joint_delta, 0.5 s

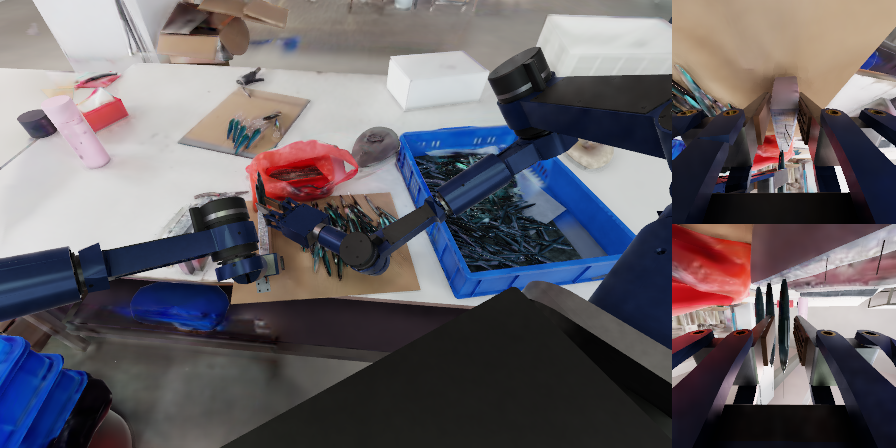R joints -36 62 -92 -41 58 -58, 605 -133 117, 90 40 -15, -41 91 -1, 20. L joints 3 101 -57 128 -61 -81, 476 -80 53, 56 -17 -81, 28 96 0, 24. Torso joints 60. Base. Head -27 48. Camera 16 -29 683, 59 -31 -74, -46 -89 0

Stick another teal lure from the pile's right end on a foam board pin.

R489469421550555495499 L500500500500500500495 B500500500 E500500
